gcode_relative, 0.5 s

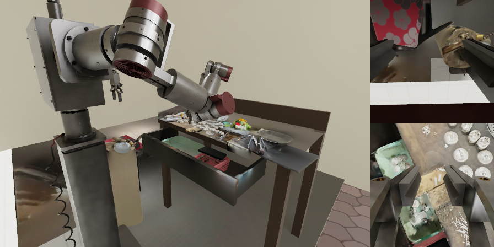R 500 -134 204, 22 48 -85, 90 -43 -1, 31. L 323 466 259, 2 -1 -100, -1 -100 1, 82. Camera -225 -849 517, 65 70 -31, 73 -68 -1

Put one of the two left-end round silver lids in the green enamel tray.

T1 G91 G1 X60.7 Y15.3 Z-15.1 A-0.3 B0.5 C-3.7 S31.7
